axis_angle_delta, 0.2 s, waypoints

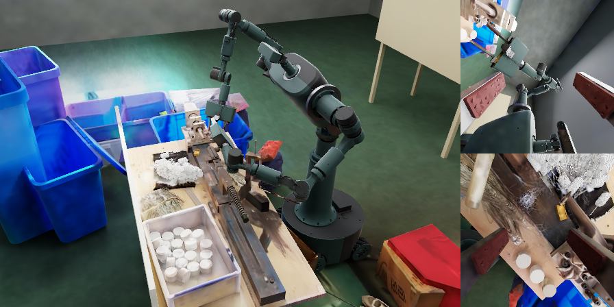R 373 -193 173, 31 19 -93, 74 -66 11, 67. L 428 16 328, -11 -98 15, 52 7 85, 78. Camera 928 1533 1268, -29 -77 -56, -94 35 0

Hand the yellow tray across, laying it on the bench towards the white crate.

right position: 2.9 2.8 2.7; rotation: -0.67 -0.64 0.37 6.0; gripper: 6.6
left position: 0.1 0.0 -0.2; rotation: -0.51 -0.15 0.85 0.2; gripper: 7.9
